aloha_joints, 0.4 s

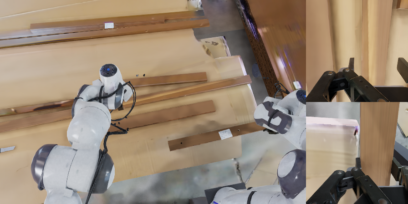R joints 2 -4 -41 -154 -4 149 -129, 319 -577 95, -2 3 -100, -100 -5 1, 49. L joints -34 31 14 -111 -12 140 74, 581 108 63, -1 -1 -100, 100 3 -1, 70. Camera 97 19 1260, 35 -6 -93, -18 -98 0
[-0.592, 0.537, 0.243, -1.937, -0.207, 2.445, 1.299, 0.79, 0.042, -0.064, -0.713, -2.683, -0.065, 2.600, -2.252, 0.55]

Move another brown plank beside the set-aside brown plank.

[-0.592, 0.580, 0.235, -1.928, -0.214, 2.494, 1.291, 0.79, -0.017, -0.037, -0.790, -2.600, -0.058, 2.566, -2.359, 0.10]
